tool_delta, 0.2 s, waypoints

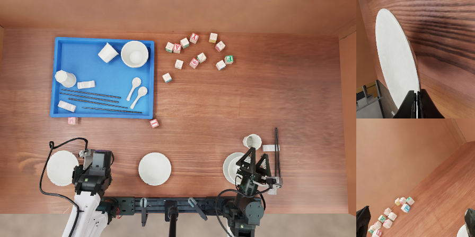R 305 739 -67, 35 -1 94, 73 63 -26, 91. L -372 856 -138, -75 66 7, 66 75 -8, 3. Camera 940, 3 100 8, 100 -3 0

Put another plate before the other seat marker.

R500500500500500500500 L481521524508490500497
